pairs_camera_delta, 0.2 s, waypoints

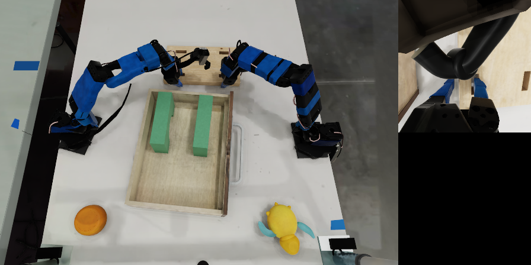R 74 -162 726, -15 25 96, 5 -96 26, 29. L -59 -165 728, 24 24 94, -1 97 -25, 29. Camera 635, -1 -39 -92

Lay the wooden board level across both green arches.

R: position x=+1 y=+5 z=+12 rotation rx=-0.7 ry=+0.3 rz=-0.3 grip=+1 | L: position x=-3 y=+3 z=+16 rotation rx=+0.3 ry=+0.7 rz=-0.9 grip=+1
